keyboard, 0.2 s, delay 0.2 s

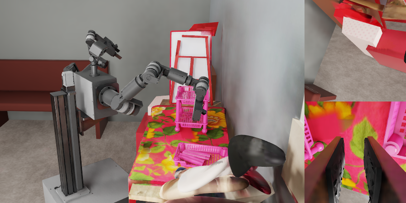R 254 733 1698, -5 90 42, -20 41 -89, 15. L -274 509 2530, 62 63 48, 25 42 -87, 86. Base. Head -47 33. Camera 947, 0 34 94, 100 0 0

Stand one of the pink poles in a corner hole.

R> d2 f11 s14 k3 e2 j4 z25
